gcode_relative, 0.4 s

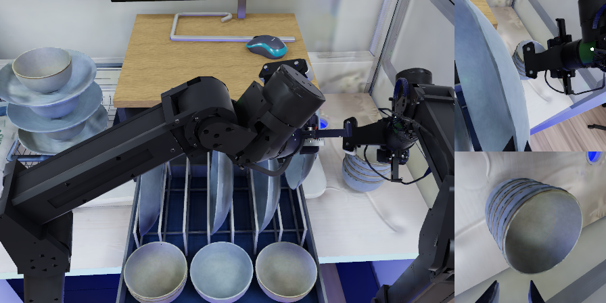R 342 -370 143, 48 -11 -87, 86 -17 49, 22. L 198 -146 327, 63 -57 -53, -43 -82 38, 3. Camera -255 10 741, 71 -5 -70, -6 -100 1

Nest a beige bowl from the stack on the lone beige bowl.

T1 G91 G1 X4.7 Y-4.5 Z-32.1 A0.0 B-1.4 C0.3 S21.8
T2 G91 G1 X4.5 Y4.6 Z-31.9 A-2.8 B-0.1 C0.0 S0.0
